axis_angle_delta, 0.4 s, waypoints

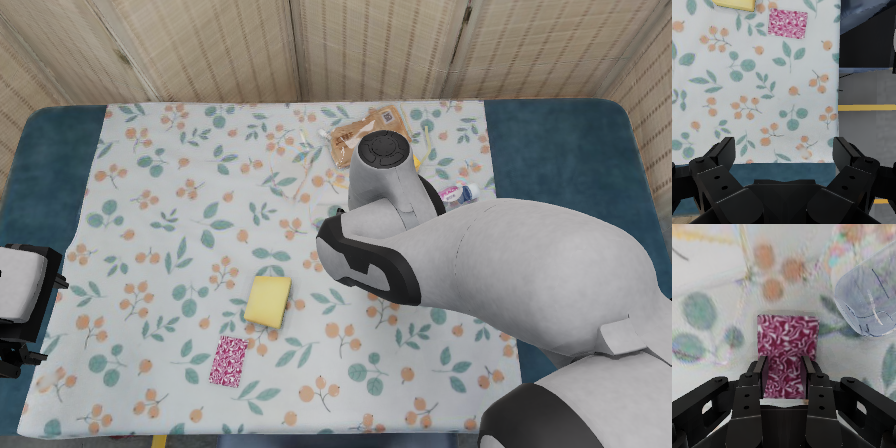R 561 -48 28, 0 1 -100, -22 -98 -1, 30. L 342 378 296, -2 2 -100, -100 4 2, 85. Camera 240 2 863, 38 2 -92, 1 -100 -1

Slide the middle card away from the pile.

right position: 0.0 0.8 -1.3; rotation: -0.38 -0.31 -0.87 1.1; gripper: 3.0
